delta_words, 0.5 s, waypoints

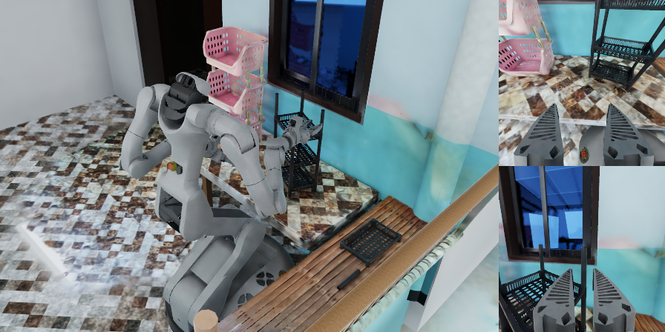R 317 1028 1860, 64 5 77, 77 -1 -64, 49. L -100 1280 1912, 50 70 50, 71 0 -71, 119. Base. Camera 1469, 0 56 83, 100 0 0

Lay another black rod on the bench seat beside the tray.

R right 33 down 1 away 31 tipaway 0 open 1 L right 0 close 1 B500500500
